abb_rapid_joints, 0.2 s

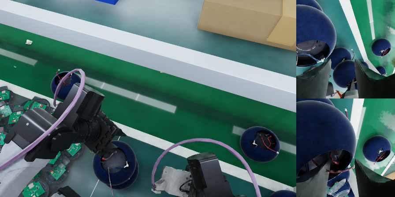R joints 37 63 65 -71 9 -61, 203 -148 197, 38 10 -92, 92 10 39, 41. L joints -13 63 78 -78 3 -82, 214 139 258, 43 -14 -89, 83 -33 46, 40. Camera 60 -17 809, 48 19 -85, 37 -93 0
T_ROB_R: MoveAbsJ [37.1,62.5,64.8,-70.8,8.8,-61.5], vmax, fine, tool0;
T_ROB_R: g_MoveTo 41.0;
T_ROB_L: MoveAbsJ [-12.8,63.2,78.0,-77.7,2.5,-81.7], vmax, fine, tool0;
T_ROB_L: g_MoveTo 40.3;

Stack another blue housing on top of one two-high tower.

T_ROB_R: MoveAbsJ [37.1,64.1,75.5,-75.1,8.1,-61.3], vmax, fine, tool0;
T_ROB_R: g_MoveTo 41.1;
T_ROB_L: MoveAbsJ [-2.2,65.5,79.9,-78.1,5.2,-76.4], vmax, fine, tool0;
T_ROB_L: g_MoveTo 40.2;
